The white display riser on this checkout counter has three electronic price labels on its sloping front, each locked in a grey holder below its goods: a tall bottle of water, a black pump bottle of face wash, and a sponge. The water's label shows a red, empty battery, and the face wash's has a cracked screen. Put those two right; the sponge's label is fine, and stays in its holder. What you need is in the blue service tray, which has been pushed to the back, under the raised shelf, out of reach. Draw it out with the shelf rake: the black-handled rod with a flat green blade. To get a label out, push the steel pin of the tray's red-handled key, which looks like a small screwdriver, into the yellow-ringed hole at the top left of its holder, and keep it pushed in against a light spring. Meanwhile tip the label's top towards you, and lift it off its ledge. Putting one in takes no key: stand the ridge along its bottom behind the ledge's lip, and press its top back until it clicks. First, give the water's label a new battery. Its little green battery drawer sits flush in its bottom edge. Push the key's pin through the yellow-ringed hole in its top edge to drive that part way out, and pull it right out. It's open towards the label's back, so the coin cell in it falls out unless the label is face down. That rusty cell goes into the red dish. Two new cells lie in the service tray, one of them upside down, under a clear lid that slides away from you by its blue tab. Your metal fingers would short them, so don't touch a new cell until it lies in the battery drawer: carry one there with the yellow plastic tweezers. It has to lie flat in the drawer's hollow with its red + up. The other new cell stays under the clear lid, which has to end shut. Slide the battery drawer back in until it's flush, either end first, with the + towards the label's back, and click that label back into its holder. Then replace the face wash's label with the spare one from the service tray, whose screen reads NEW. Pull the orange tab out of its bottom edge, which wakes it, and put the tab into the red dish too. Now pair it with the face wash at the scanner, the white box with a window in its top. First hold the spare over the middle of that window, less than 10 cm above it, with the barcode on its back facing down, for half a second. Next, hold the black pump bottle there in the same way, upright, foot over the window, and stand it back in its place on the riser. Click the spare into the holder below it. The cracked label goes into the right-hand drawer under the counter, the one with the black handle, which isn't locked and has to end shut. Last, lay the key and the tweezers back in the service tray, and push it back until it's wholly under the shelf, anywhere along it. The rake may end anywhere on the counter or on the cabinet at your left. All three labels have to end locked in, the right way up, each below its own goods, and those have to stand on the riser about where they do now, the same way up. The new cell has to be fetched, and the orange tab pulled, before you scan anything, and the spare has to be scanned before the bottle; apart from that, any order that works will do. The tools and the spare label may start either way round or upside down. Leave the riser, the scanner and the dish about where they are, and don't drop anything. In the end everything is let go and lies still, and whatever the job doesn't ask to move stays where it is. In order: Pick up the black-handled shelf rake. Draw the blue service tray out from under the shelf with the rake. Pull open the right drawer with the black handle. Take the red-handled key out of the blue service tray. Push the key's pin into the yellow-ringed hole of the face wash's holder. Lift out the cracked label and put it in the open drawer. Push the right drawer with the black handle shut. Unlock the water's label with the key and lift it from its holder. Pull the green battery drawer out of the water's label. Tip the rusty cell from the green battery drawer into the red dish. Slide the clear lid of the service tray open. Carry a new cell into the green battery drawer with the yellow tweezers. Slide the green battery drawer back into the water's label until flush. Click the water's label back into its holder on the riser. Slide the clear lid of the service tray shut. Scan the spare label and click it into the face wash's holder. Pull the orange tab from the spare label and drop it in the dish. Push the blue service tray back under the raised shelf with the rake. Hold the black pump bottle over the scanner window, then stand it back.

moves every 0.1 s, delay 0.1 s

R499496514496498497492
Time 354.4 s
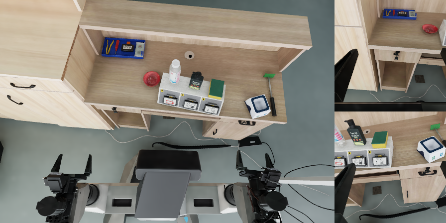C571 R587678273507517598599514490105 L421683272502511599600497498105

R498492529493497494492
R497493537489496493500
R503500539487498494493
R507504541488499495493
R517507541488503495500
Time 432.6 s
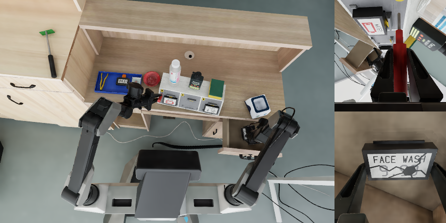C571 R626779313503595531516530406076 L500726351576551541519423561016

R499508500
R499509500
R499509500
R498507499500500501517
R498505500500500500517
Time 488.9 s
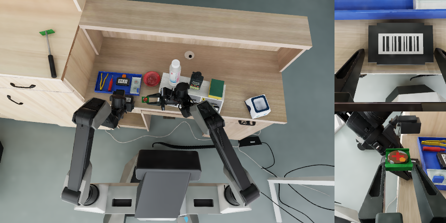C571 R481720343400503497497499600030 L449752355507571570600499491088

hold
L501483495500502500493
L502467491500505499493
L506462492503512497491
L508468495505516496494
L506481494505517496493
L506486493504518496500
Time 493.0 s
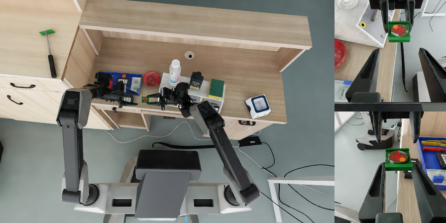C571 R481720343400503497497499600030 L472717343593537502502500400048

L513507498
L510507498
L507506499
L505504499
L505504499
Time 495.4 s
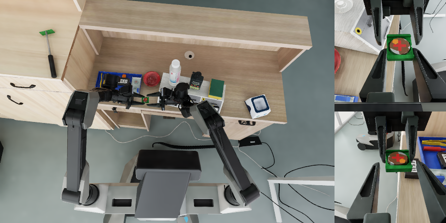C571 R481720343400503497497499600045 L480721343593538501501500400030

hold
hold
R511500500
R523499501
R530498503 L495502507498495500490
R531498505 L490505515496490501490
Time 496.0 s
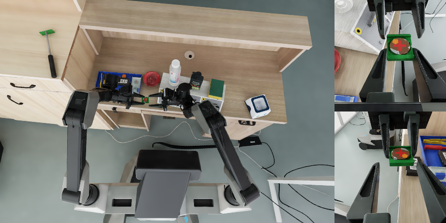C571 R486720342400503496496500600045 L480721343593537502502500400030

R519498504 L495508522495486502490
R508499502 L502510526495484502490
R502499500 L507510527495484502490
L510510526495484502490
L510510527495484502490
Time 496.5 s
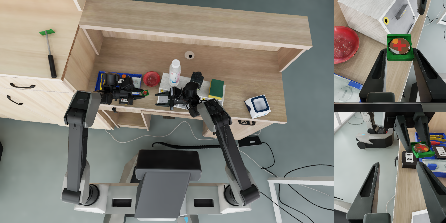C571 R492720344400503498498500600045 L479725355588542522529490405030

L510509528495484502490
L510509528495484502490
L510508528495484502490
L510508528495484502490
L510508528495484502490
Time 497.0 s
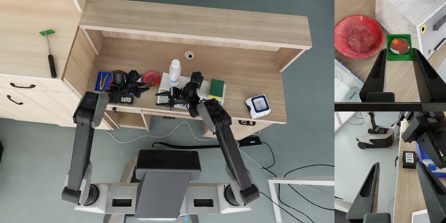C571 R492720344400503497497500600045 L483730369576549542557482419030

L510509526493485500490
L509510523492486499490
L506506515496492499490
L506505511496493498490
L504506511494491498490
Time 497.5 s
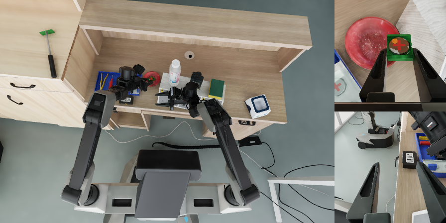C571 R492719343400503497497500600045 L485735380565555553573474437030

L505507511494492498490
L505504507497495498490
L504503506498496498490
L503503506497496498490
L503503507496495498490
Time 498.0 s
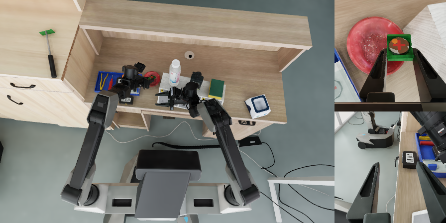C571 R492719343400503497497500600045 L486737383560558555579468447030

L503504506496495498490
L504503506497495498490
L504502505498496499490
L503501503492491493490
L502499501487486486490
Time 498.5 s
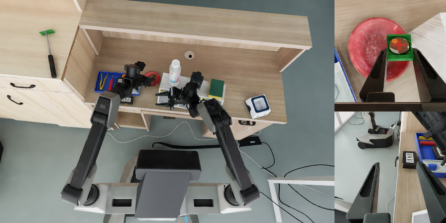C571 R492719343400503497497500600045 L487740386557560556582462457030

L501498501484482482490
L501499500482481481490
L500499501482480481490
L500500500482480481490
L500500500482480481490
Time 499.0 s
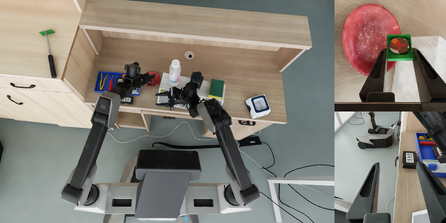C571 R492719343400503497497499600045 L487740386557560556570429504030

L500499500482480481490
L500499500482481481490
L500499500483481481490
L500499500483480482490
L500500499482480482490
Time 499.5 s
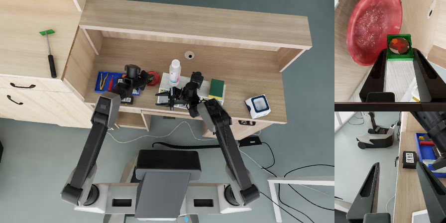C571 R492719343400503497497499600045 L487740387557560556538420547030

L501498500483482482490
L501496501485483483490
L501497501487485485490
L501497501488487487490
L501497500493493493490
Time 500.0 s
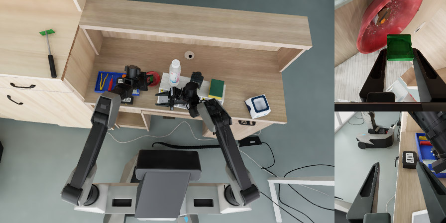C571 R492719343400503497497499600045 L487741386557560556492437577030

L501498500499498498490
L501497501
L501497501
L501497500
L501497500
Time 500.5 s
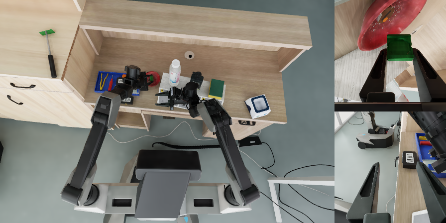C571 R492719343400503497497499600045 L487741386557560556486440579030

L501498500
hold
hold
hold
L498487497505505504490
L495475494510510509490
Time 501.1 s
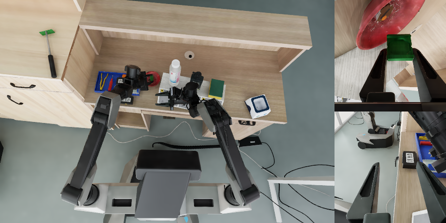C571 R492719343400503497497499600045 L487740386557560556488439578030

L495472493513512509490
L496478492514511507490
L495491489514511507490
L495499486513512507490
L494500487513512506490
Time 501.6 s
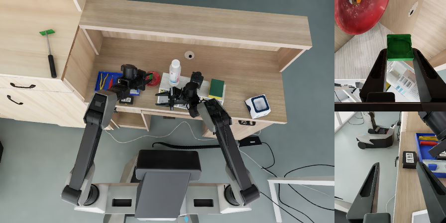C571 R492719343400503497497499600045 L487730382561554558512421560030

L493499489514511505490
L493496490515511505490
L494498489515511505490
L494499489514511505490
L494499489514511506490
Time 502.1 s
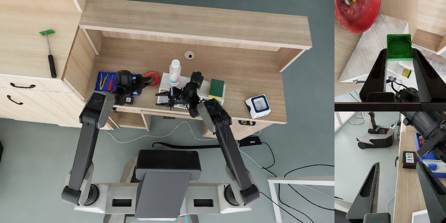C571 R492719343400503497497499600045 L486729376570544557529410533030

L494498489515511506490
L494497489515511505490
L494498489514511505490
L494499489514511506490
L494498490515511506490
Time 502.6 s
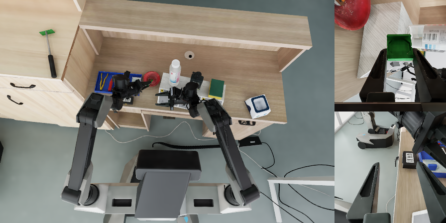C571 R492719343400503497497499600045 L485728370577537552540409505030

L494497490515511505490
L494498490515511505490
L494498490515511505490
L495498490514511505490
L494497490515511505490
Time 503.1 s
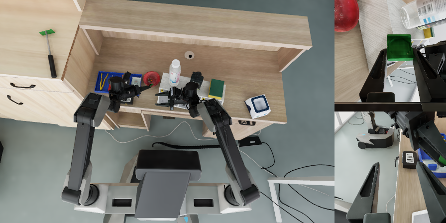C571 R492719343400503497497499600045 L484726364585530543545417468030

L494497489515511505490
L494498489514511506490
L495498489514511506490
L495497490514511505490
L495497490514511505490
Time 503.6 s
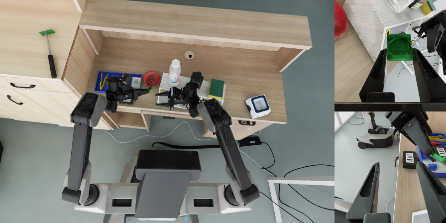C571 R492719343400503497497499600045 L483724359590527533542432440030

L494497491514511505490
L495496491515511505490
L495497491515511505490
L495496491515511505490
L495495491514511505490
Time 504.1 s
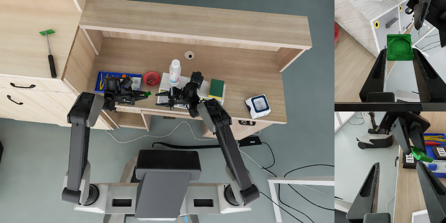C571 R492719343400503497497499600045 L482724352594528519530457415030

L495494491514511505490
L496494492515511505490
L496495493514510504490
L496496494511508504490
L496497496509507503490
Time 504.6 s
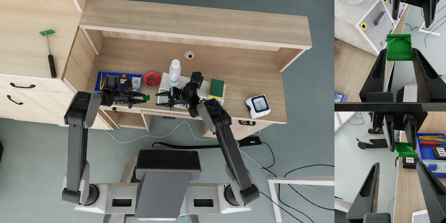C571 R492719343400503497497499600045 L481722346594533508514482403030

L496496496509507503490
L497497496509507503490
L497497495509506503490
L498497498507504502490
L498497500503502501490
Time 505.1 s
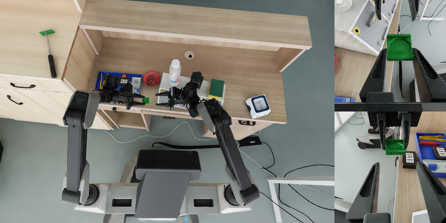C571 R492719343400503497497499600045 L480722343593536501503497400030

L499499502
L499499502
hold
L498500502
hold
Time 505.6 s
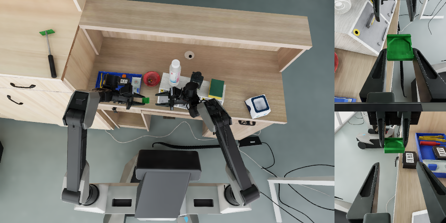C571 R492719343400503497497499600045 L480721342593536500501499400030

hold
hold
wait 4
R491502499
R484503499
R481504497
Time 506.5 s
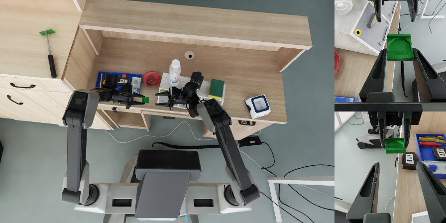C571 R491719344400503497497498600045 L480720343593536501501500400030

R488505497
R491505498
R491504500
R491504500
R491504498
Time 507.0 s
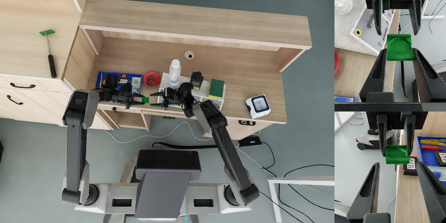C571 R486719343400503497497498600045 L480720343593536501501500400030

R493504499
R493504499499500500495
R492503500499500500495
R493503499
R496503499499500499460
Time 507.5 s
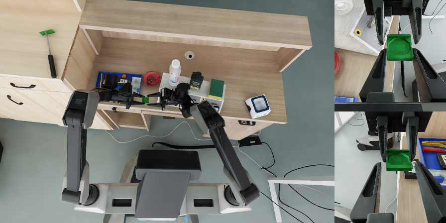C571 R482720343400502497497498600041 L480720343593536501501500400030

R499503500499501499460
R500503501499501500470
R500502500499500500470
R500503500499500500470
R500502500
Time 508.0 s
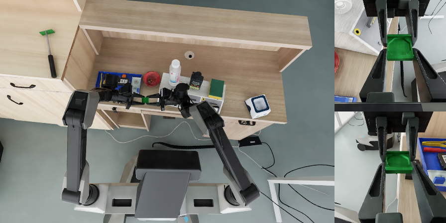C571 R481720343400502497497499600030 L480721343593537500501499400030

R500502500
R500502500
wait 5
L501500500500500500517
L501500499500500500517
L500500499500500500515
R500498500
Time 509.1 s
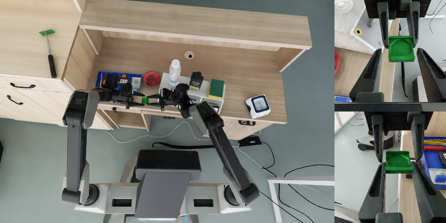C571 R481721342400503497497500600030 L480721343593537501501500400045

R501497501
R500497501
R500498500
R507497503501506500490 L486502501499497500500
R514496506501513500490 L472503502499494500500
R516495506500516500490 L472507506497486501494
R517494506500515500490 L482509509496482502494
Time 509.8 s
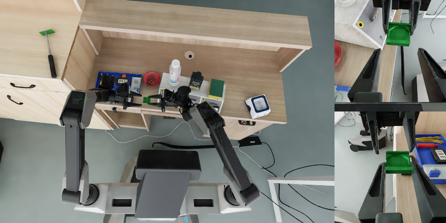C571 R484721344400503508508500600030 L474721344593537506508498400045

R516494505501515500490 L494510506496482502492
R516494505501515500490 L498510505496483502495
R515495504500515501490 L500510504496483502492
R515494503500515501490 L500511504496483501494
R508496501500508500490 L499511504496483501492
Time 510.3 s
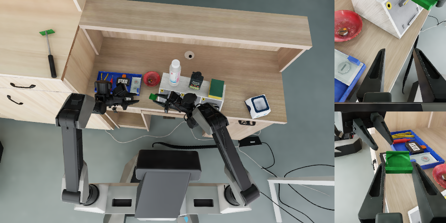C571 R492720347407503536536499593030 L470726349585541533540492409033

R502497499 L499511505495483502495
R499497499 L499511505495483502493
R499498499 L500510505496483502495
R499498499 L500512504496483502492
L500513504495483501495
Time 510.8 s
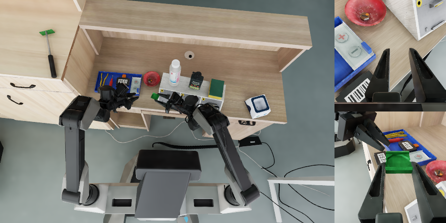C571 R493719347408503540540499592030 L468729354569547556567488427022

L500513504495483501493
L499513505495483502495
L500512505495483502493
L500511506495483501495
L502507503497491501500
